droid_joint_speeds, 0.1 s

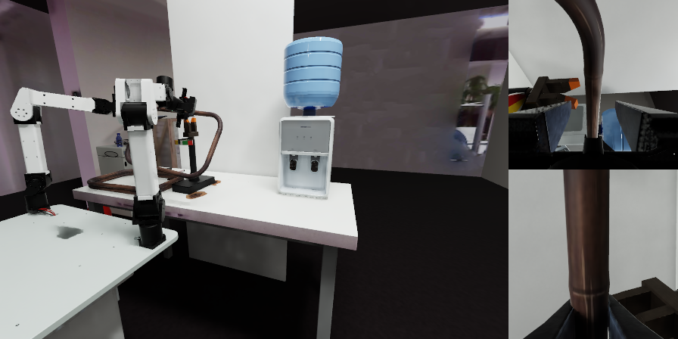R joints 29 89 93 -23 29 105, 440 -145 394, 96 -1 -28, -28 10 -96, 20. L joints -40 91 84 6 -17 96, 419 3 410, 90 -43 -4, 0 -8 100, 56. Camera -436 -820 377, 90 37 -23, 38 -92 -1

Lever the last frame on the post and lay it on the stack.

[0.00, 0.00, 0.00, 0.00, 0.00, 0.00, 1.00, 0.08, 0.40, 0.46, -0.04, 0.05, 0.00, 0.37]
